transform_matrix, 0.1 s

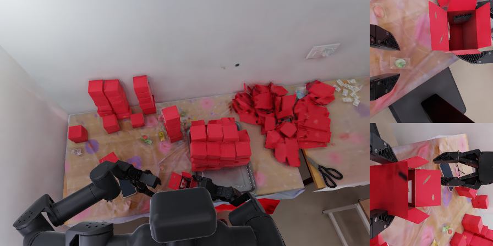R 248 -21 87, 26 77 -59, 95 -32 0, 74. L 245 125 79, -18 -43 -89, -91 41 -1, 45. Camera 32 -22 1245, 43 0 -90, -4 -100 -2
right matrix: 0.186 0.947 0.262 0.248 0.555 -0.322 0.767 -0.021 0.811 0.003 -0.585 0.087; gripper: 0.074
left matrix: -0.366 -0.912 -0.185 0.245 -0.807 0.410 -0.426 0.125 0.464 -0.007 -0.886 0.079; gripper: 0.045

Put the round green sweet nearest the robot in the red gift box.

right matrix: 0.187 0.946 0.263 0.248 0.556 -0.323 0.766 -0.021 0.810 0.003 -0.586 0.087; gripper: 0.033
left matrix: -0.362 -0.912 -0.191 0.240 -0.806 0.410 -0.427 0.118 0.468 -0.001 -0.884 0.056
